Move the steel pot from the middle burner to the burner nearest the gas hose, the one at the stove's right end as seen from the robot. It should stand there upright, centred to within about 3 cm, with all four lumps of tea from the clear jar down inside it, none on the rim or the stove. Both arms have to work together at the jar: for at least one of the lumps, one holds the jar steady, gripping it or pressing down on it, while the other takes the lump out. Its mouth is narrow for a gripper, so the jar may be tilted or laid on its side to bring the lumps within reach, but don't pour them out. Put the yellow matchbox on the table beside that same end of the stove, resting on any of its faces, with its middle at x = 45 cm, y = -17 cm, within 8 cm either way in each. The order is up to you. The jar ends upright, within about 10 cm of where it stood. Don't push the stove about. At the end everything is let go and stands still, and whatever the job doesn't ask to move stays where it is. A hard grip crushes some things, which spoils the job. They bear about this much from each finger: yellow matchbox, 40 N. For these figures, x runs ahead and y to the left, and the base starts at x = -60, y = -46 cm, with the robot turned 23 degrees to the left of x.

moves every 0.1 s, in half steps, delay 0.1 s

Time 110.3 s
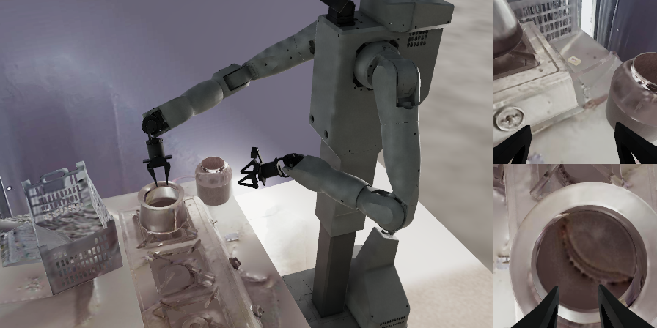C535 R428771610515589457403504474033e493722714 L496790647408538512514501599069e626765566 E500554

R527504559 L503450434502490501500
R530512563 L499448428501488503500e532490485
R532512561502502501500 L499448432501488503500e537494491
R533510559 L508454439501490503500
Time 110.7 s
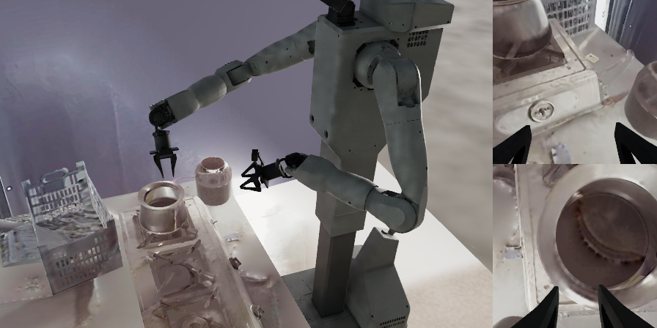C535 R434770620514589458403504475033e495724726 L498785632410542506507501600069e632762561 E500554

R533506564501502503500 L506462468503494503500
R532504570 L498468480502496507500e516502503
R535508573503502503500e532518574 L492472491502496507500e510508514
R534512575e535516573 L494476504502498507500
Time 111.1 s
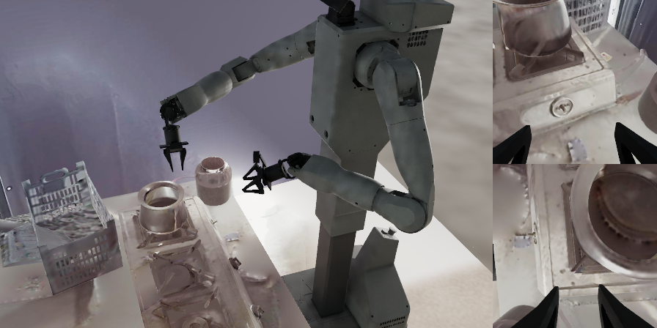C535 R440770631513590458403502475033e499726740 L500782625410544502503502600069e636760559 E500554

R537518571504502501500 L493476508502500507500
R539520572 L489474503503500509500
R532516574504504501500 L489472503503498509500e504510514
R532514574 L489472503503498509500e506512519
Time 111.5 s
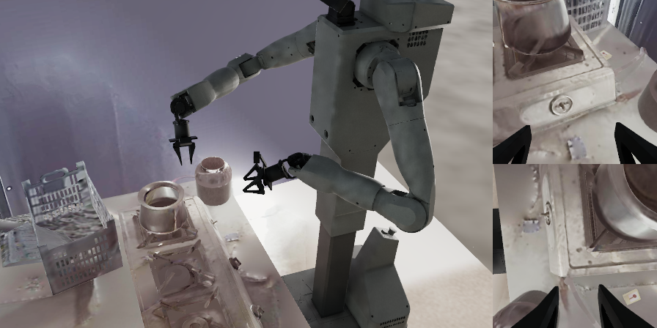C535 R447772644511591459403501476033e506727753 L500782625410544502504502600069e637761561 E500554

R530516575504504501500 L494482504503498505500
R530520575504504501500 L498492506
R530524573504506499500 L498496499
R530524573504504499500 L497498497
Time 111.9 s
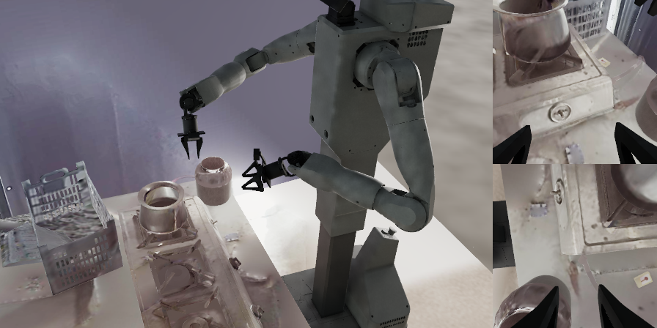C535 R453775657509591460402500478033e512726766 L499779626409542502503500600069e638762563 E500554

R528524573504504499500
R528524573
R526524574504504499500 Le511506512
R528524575506504500500 Le510508514
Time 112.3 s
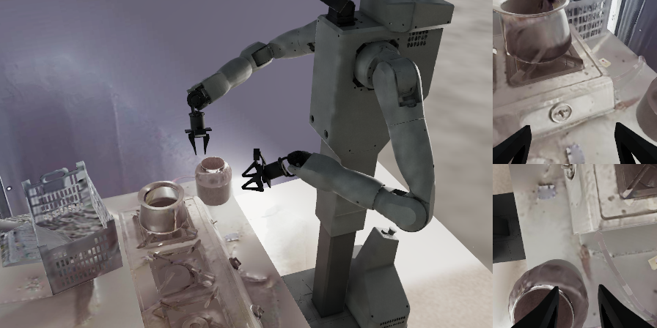C535 R458778670508592462402501481033e519723777 L499779625409542502503501600069e638762563 E500554

R528522573504504501500 L501504503
R530522573504504501500e546482553 L503504503
R530526575504504499500
R533532570505502497500
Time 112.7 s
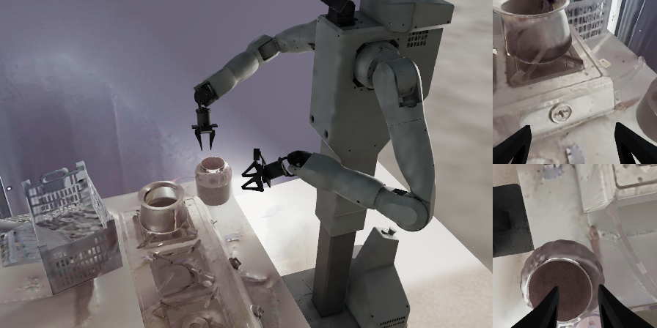C535 R462781683506593463401500484033e527719787 L499779626409542502502500600069e639762564 E500554

R523524546
R516524535504502499500
R512528527
R514528528
